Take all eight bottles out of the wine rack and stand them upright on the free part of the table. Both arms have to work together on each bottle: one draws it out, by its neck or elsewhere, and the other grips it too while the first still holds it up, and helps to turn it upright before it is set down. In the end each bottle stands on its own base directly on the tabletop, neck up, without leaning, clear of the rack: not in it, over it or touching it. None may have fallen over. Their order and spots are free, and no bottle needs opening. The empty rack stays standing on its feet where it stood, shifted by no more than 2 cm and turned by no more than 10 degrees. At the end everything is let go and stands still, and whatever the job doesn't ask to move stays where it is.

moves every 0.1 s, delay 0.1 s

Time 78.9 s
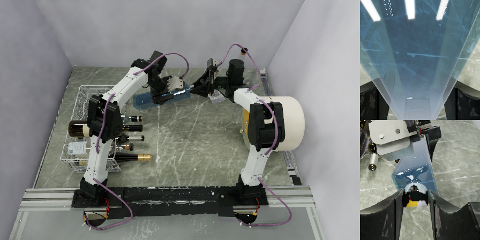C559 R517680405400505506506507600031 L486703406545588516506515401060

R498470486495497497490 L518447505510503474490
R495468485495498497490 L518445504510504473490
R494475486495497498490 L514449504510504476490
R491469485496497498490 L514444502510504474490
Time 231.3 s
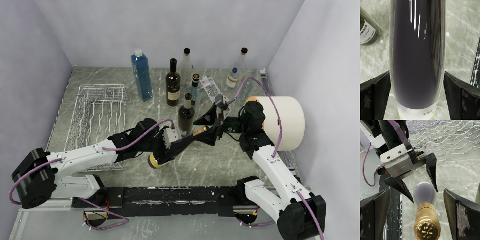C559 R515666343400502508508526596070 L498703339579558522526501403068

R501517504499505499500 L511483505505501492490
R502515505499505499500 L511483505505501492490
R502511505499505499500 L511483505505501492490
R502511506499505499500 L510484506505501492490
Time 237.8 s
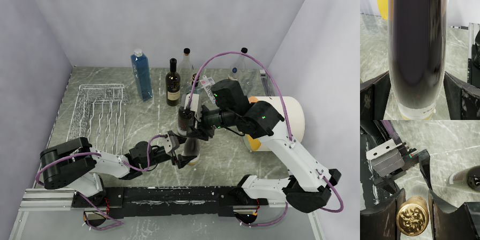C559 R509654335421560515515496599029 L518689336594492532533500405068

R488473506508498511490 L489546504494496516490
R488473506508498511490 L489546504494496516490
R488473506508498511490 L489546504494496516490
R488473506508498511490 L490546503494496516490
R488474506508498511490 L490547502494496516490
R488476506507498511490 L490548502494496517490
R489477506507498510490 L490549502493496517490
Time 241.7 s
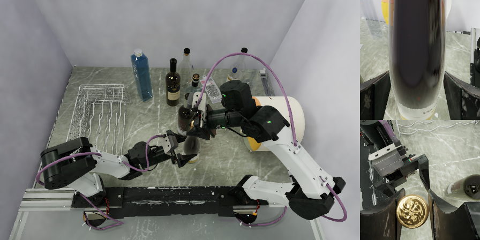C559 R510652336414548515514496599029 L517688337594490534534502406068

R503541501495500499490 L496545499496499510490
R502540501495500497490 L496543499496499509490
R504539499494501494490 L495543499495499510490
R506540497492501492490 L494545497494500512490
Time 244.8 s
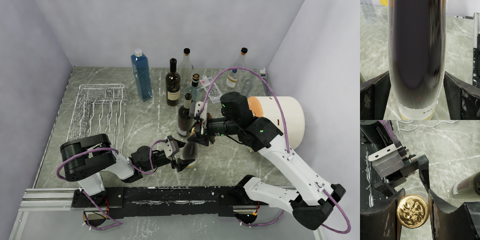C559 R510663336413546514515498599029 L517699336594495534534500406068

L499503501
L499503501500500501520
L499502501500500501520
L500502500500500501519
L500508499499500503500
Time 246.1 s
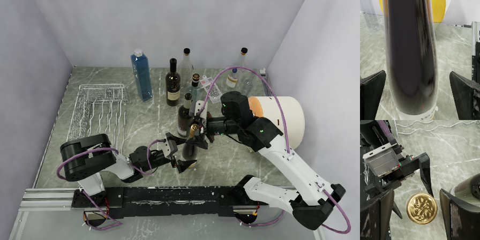C559 R509661337412544515515496599059 L517695336594489534534501406086

R503507496497500497500 L499518500497500507500
R503507496497500497500 L499518500497500507500
R503507496497500497500 L499518500497500507500
R504507497497500497500 L499518500497500507500
R510503496497500497500 L492517497497500507500
R517499494497500497500 L484516495497500507500
R529492491497500497500 L476513492497500508500
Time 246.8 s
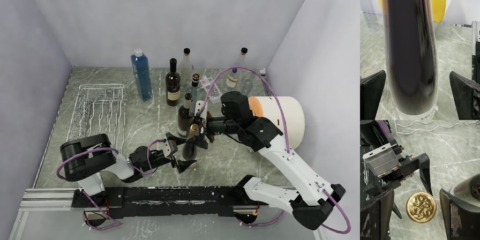C559 R510662337412545515515495599059 L517696336594490534534501406086

R538483487497500498500 L471507491497500509500
R531486484497499498500 L478507494497500508500
R530486479497497498500 L481510496496500511500
R529490476495495497500 L482519497494500515500
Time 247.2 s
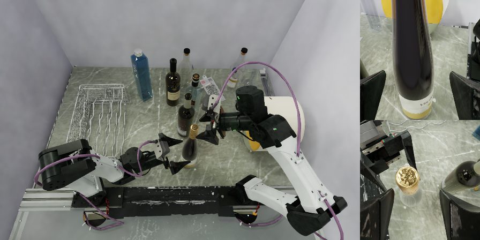C559 R519655338412544520518493598059 L510690334593488534534501406086

R531488478494496497500 L480522497493500517500
R532486480494497497500 L479518497493500517500
R526490477493495497500 L480520497493500518500
R522492476491494498500 L481522497492500520500
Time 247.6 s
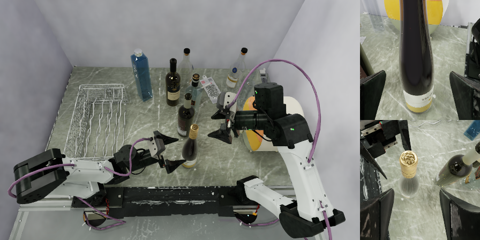C559 R529646337413543524520488597059 L505686333594493534534501406086

R513500478490494498500 L484517498493500519500
R506504478490494499500 L486511499494500517500
R501507478491494500500 L489510500494501515500
R500506481492496500500 L490513500494501514500
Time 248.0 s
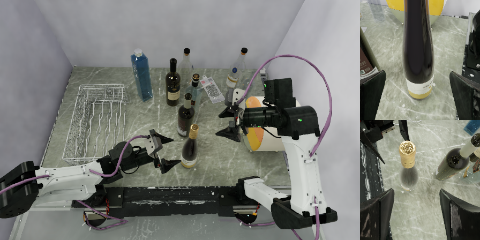C559 R533646336414546520518491598059 L501684332594502534534501406086

R499503483493497501500 L492513500495501513500
R499503485493498501500 L493510499496501512500
R499502486493498501500 L493505499497500510500
R500502486493498501500 L493502500497500508500
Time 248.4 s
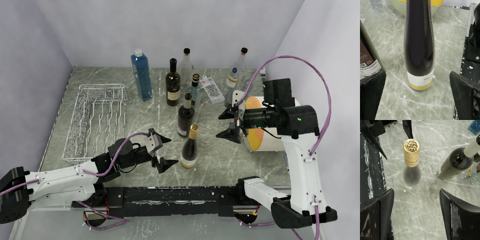C559 R533646335413546519517491598059 L499685332594509534534500406086

R499502486493498501500 L493501501497500508500
R499502486493498501500 L494504501498500507500
R499502486493499501500 L496506501498500507500
R500502487493499501500 L497507500499500506500
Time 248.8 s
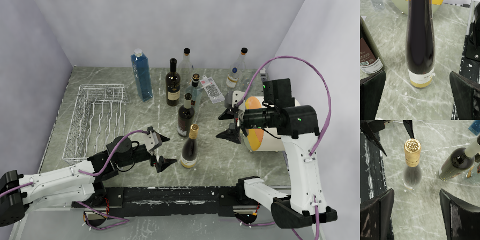C559 R533646335413546519516491598059 L498683332593512534534500406086

R500502487493499501500 L498506500499500505500
R500502487493499501500 L498504501499500504500
R499502486493499501500 L499503501499500504500
R499502486493499501500 L499503501499500503500
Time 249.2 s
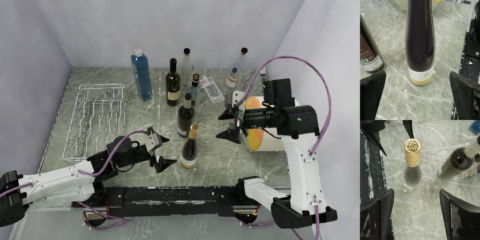C559 R533646335413546518516492598059 L498684332593514534534500406086

R499502488494499501500 L499502501499500503500
R500501489494499501500 L499502501499500503500
R500501489494499501500 L499502501499500503500
R500501489494499501500 L499502501499500503500
R499501490495499501500 L499502501499500503500
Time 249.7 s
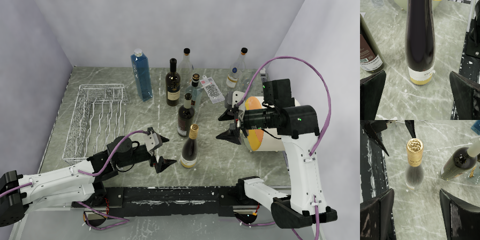C559 R533646334413546517516493598059 L498684332593514534534500406086

R499501490495499501500 L499502501499500503500
R499501491496499501500 L499502501
R500501491496499500500 L499503501
R500501491496499500500 L499503501
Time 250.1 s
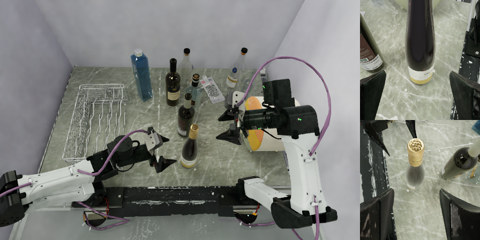C559 R533646334413546517516493599059 L497684332593515534534500406086

R500501491496499501500 L500503500
R500501492495500501500
R500501491495500500500
R500501491495499500500
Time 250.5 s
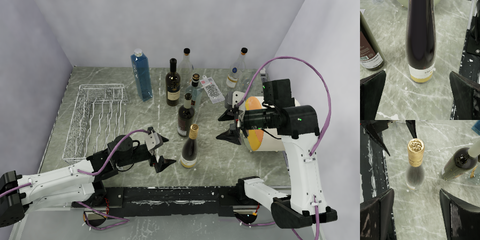C559 R533646334413546517516493599059 L497684332593516534535500406086

R500501491495499500500
R500501492495500500500
R500502492495500500500
R500502492495500500500
R500502493495500500500
R500502493495500500500
R500503493495500500500
R500503493495500500500
R500502493495500500500
R500502493495500500500
R500502493495500500500
R500502493495500500500
R500503493495500500500
R500502493495500500500
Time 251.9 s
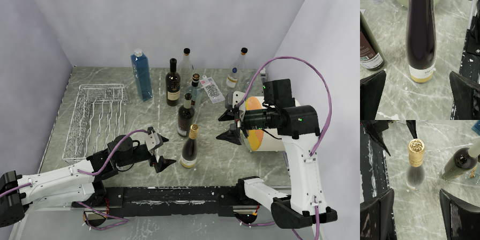C559 R533646334413546517516494599059 L497684332593516534534500406086

R500502494496500500500
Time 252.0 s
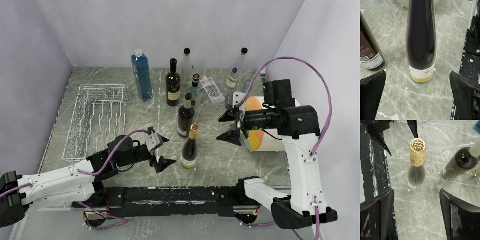C559 R533646333413546517516494599059 L497684332593516534534500406086

done
